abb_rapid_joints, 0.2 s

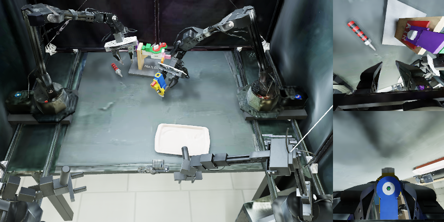R joints -32 27 16 61 63 69, 73 -24 66, -65 43 -63, -66 -72 20, 39. L joints 41 8 19 -18 60 -41, 206 148 115, -16 -24 -96, 2 -97 24, 39. Camera -883 -16 1017, 65 -2 -76, -2 -100 0
T_ROB_R: MoveAbsJ [-31.9,27.4,15.7,61.2,62.8,68.5], vmax, fine, tool0;
T_ROB_R: g_MoveTo 38.6;
T_ROB_L: MoveAbsJ [41.3,7.6,18.7,-17.6,59.9,-40.8], vmax, fine, tool0;
T_ROB_L: g_MoveTo 39.0;

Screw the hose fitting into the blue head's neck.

T_ROB_R: MoveAbsJ [-31.0,27.6,15.8,60.5,63.3,68.3], vmax, fine, tool0;
T_ROB_R: g_MoveTo 0.0;
T_ROB_L: MoveAbsJ [48.1,11.0,16.8,-20.4,64.1,-40.1], vmax, fine, tool0;
T_ROB_L: g_MoveTo 40.2;
